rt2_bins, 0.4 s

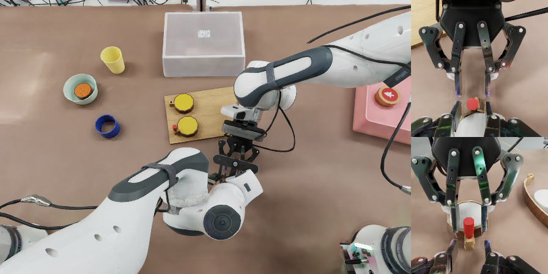R 244 -98 26, -78 23 -58, 27 96 1, 36. L 207 -92 42, 46 -13 -88, -28 -96 -1, 31. Camera 19 -15 867, 37 1 -93, 0 -100 0

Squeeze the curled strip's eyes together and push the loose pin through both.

0 128 128 128 128 128 128 145 128 128 129 128 127 128 160
